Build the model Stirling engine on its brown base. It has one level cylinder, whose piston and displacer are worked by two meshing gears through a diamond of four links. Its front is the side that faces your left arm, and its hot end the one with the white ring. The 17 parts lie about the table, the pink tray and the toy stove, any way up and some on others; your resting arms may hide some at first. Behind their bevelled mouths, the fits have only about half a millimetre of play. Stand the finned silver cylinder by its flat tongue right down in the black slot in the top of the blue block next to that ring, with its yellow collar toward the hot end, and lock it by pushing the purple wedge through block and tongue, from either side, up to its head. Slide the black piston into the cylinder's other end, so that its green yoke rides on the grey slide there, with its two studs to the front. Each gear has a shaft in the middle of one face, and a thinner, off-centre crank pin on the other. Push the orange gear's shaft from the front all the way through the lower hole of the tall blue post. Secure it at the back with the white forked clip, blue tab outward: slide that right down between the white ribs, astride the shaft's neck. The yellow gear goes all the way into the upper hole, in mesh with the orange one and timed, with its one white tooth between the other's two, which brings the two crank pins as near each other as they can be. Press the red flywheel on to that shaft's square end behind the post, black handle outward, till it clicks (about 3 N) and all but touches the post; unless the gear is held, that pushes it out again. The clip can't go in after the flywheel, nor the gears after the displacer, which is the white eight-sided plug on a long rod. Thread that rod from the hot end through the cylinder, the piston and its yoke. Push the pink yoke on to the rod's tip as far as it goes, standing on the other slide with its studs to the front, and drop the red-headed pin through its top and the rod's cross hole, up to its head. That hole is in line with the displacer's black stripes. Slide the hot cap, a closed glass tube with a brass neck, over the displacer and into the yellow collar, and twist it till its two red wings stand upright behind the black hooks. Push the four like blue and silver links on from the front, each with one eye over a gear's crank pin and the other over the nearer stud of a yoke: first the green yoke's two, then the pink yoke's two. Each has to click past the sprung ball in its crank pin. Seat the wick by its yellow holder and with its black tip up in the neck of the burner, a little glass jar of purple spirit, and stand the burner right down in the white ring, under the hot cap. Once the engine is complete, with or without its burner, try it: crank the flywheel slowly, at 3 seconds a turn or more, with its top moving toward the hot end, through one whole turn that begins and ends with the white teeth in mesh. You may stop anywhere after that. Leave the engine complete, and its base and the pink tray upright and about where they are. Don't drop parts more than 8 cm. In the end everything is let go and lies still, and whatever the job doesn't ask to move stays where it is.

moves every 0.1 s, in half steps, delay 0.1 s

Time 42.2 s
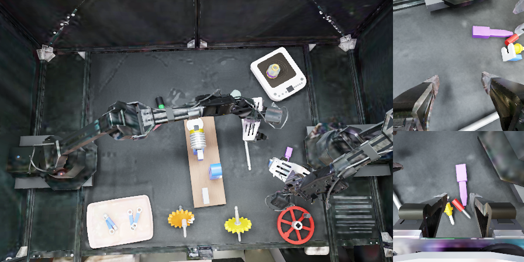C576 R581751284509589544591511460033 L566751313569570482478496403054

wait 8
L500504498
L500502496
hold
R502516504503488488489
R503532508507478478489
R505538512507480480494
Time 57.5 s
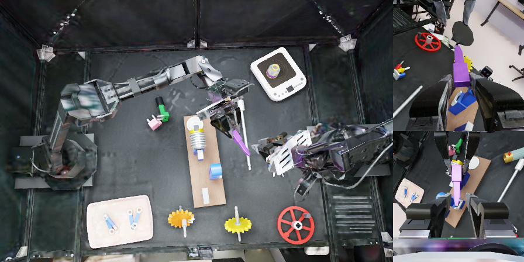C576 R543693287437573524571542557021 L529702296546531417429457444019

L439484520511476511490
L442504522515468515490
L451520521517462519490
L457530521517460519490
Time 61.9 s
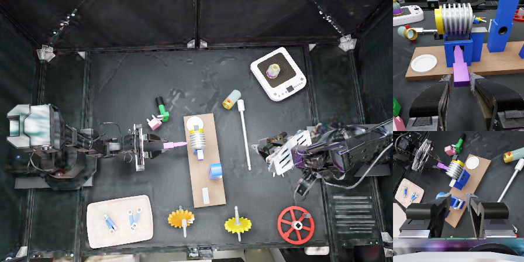C576 R543693287437574524571542557021 L479744296597523512512500401020

L500522496496502506490
L498520496496502506490
L498520498496500506490
L498520498496500506490
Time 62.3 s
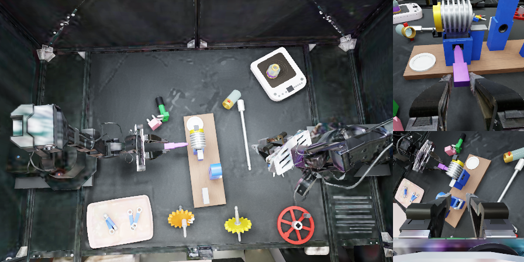C576 R543693287437574524571542557021 L480746296596524511512499401020

L498516498
L500508498
L500506498
hold
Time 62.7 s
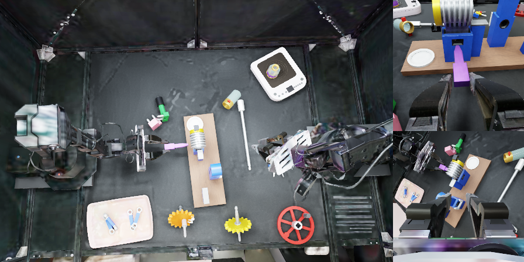C576 R543693287437574524571542557021 L479747296596526511512498401020

hold
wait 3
L506500500
L512498501502500498490
L514500501
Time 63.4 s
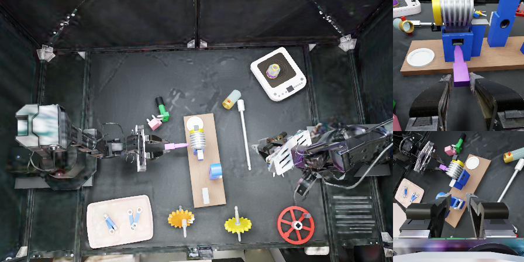C576 R543693287437574524571542557021 L480748296596526511512498401020

L514502499500500498490
L508502497
L504500496
hold
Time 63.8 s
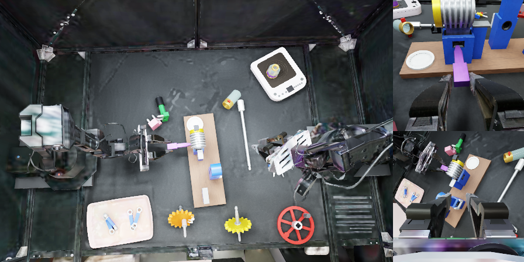C576 R543693287437574524571542557021 L482748296596526511512498401020

hold
L502496498
hold
hold
hold
L502498498502502498490
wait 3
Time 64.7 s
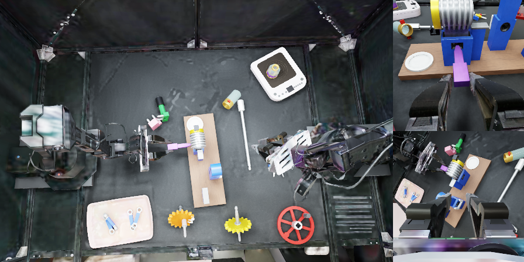C576 R543693287437574524571542557021 L482748296596525511512498401020

hold
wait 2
L502502502
L506500500
L508502503
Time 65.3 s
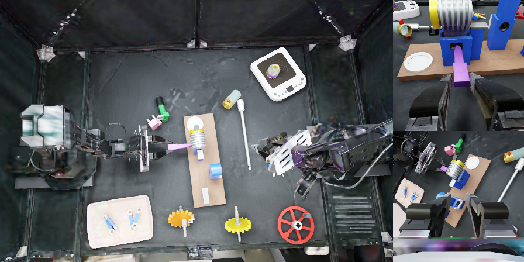C576 R543693287437574524571542557021 L482748296596525510511498401020

L510502503
L512504503
L516500503
L516500503
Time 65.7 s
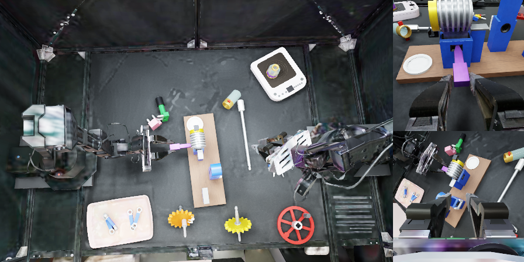C576 R543693287437574524571542557021 L484748296596524510511498401020

L516500503
L516500503
L514500503
L514502503
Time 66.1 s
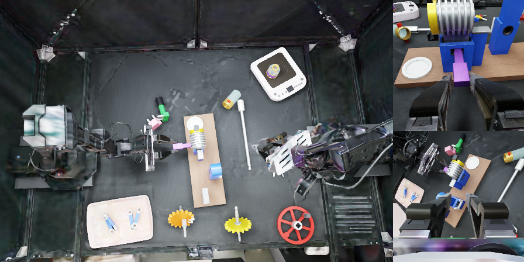C576 R543693287437574524571542557021 L487748296596525510511499401020

L516500503
L516500503
L518498501
L518500501
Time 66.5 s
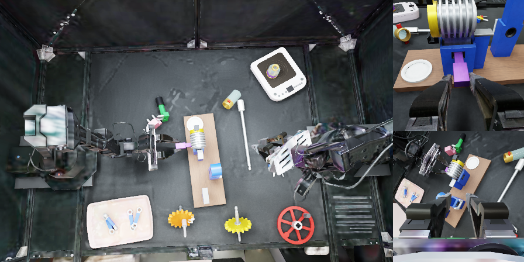C576 R543693287437574524571542557021 L489748297596525511511499401020

L516498501
L516498501
L518498503
L518498503
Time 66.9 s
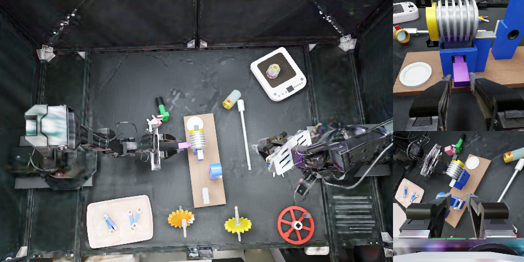C576 R543693287437573524571542557021 L492748297596525511511499401020

L518498501
L518498501
L516498501
L510498503
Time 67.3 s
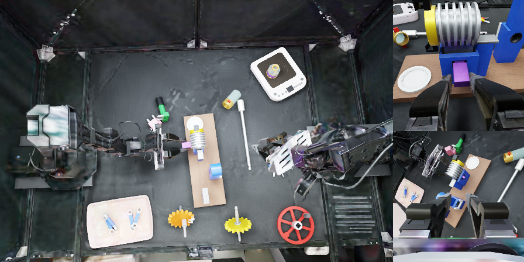C576 R543693287437573524571542557021 L494748297596525511511499401020

L506498500
hold
L504496500
hold
L504498500
hold
L500500500
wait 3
L500500500500500500518
L500500500500500500518
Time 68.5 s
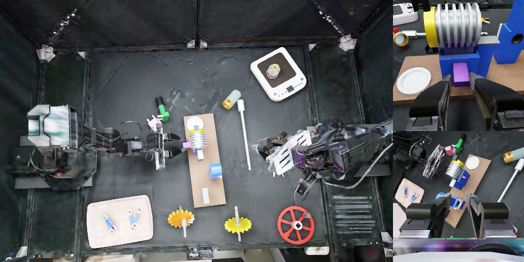C576 R543693287437573524571542557021 L495748298596525511511499401021

L500500498500500500516
hold
hold
hold
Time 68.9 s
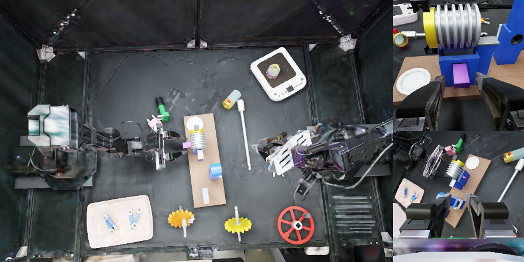C576 R543693287437573524571542557021 L495748298596525511511499401037

hold
L482496499
L468492496
L460488497
L472492498
L476492498
